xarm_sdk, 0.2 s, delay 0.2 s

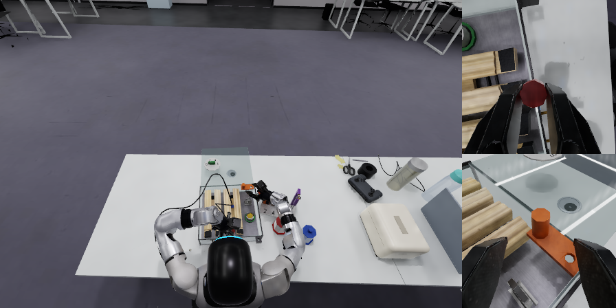R 429 -118 124, 62 67 -40, 73 -68 0, 49. L 202 -19 153, -7 -46 -89, -99 14 0, 17. Camera -108 13 1027, 65 -3 -76, -3 -100 2
right.set_servo_cartesian([429.4, -118.1, 123.9, -179.5, -66.2, 46.6])
right.set_gripper_position(494)
left.set_servo_cartesian([202.2, -18.8, 152.8, 179.9, -27.5, -98.2])
left.set_gripper_position(167)

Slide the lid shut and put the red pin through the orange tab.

right.set_servo_cartesian([430.3, -117.5, 126.1, -180.3, -66.4, 47.5])
right.set_gripper_position(503)
left.set_servo_cartesian([202.2, -18.8, 152.8, 179.8, -27.5, -98.2])
left.set_gripper_position(0)
